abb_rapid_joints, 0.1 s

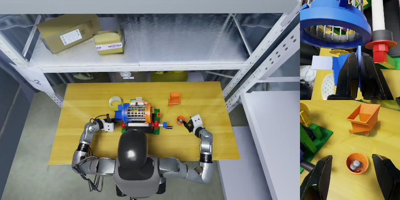R joints 3 -59 -39 -18 47 47 46, 275 -283 177, 77 40 -51, 44 -90 -3, 49. L joints -15 62 3 -10 -13 -15 -58, 280 137 149, 43 -77 -47, -77 -4 -64, 3. Camera -82 -38 1116, 46 -2 -89, 0 -100 2
T_ROB_R: MoveAbsJ [3.3,-59.0,-39.0,-17.5,46.6,46.9,45.8], vmax, fine, tool0;
T_ROB_R: g_MoveTo 49.1;
T_ROB_L: MoveAbsJ [-15.0,61.8,2.8,-10.4,-12.8,-14.8,-58.5], vmax, fine, tool0;
T_ROB_L: g_MoveTo 3.2;

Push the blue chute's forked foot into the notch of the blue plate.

T_ROB_R: g_MoveTo 50.5;
T_ROB_L: MoveAbsJ [-15.1,61.2,2.9,-11.4,-12.2,-14.5,-57.3], vmax, fine, tool0;
T_ROB_L: g_MoveTo 0.0;
